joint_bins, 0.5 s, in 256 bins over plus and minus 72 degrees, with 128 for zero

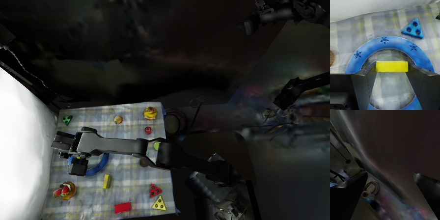R joints 0 70 74 -43 0 -1, 354 -251 277, 77 0 -64, 0 -100 1, 86. L joints 37 141 121 -42 -1 -3, 469 608 35, 37 30 -88, 64 -77 0, 46. Camera 110 460 817, 30 -29 -91, -69 -72 0

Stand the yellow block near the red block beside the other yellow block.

128 128 128 128 128 128 255 128 127 125 130 128 128 188
